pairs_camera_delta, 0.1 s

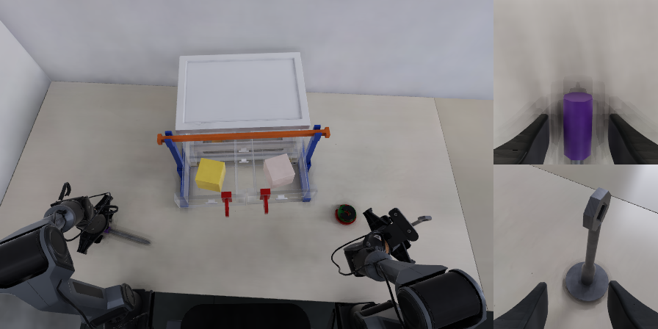R 409 171 850, 72 -17 68, 52 77 -36, 43. L -420 186 928, -11 37 92, 27 -88 39, 42. Camera 937, 0 -41 -91

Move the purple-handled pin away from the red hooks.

R: position x=+0 y=+0 z=+0 rotation rx=-0.2 ry=+0.0 rz=-0.1 grip=-1 | L: position x=+0 y=+0 z=+0 rotation rx=+0.1 ry=+0.0 rz=+0.0 grip=-5
